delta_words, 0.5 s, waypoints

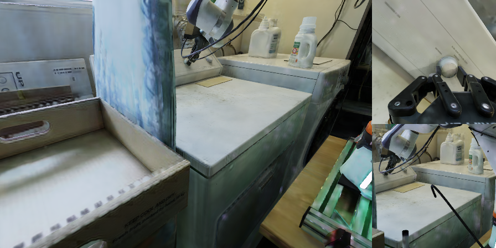R 19 140 1008, -46 75 48, 14 -47 87, 37. Camera 258, 0 46 89, 100 0 0

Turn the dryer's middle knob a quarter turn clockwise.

R left 2 up 3 away 2 tipaway 0 open 38
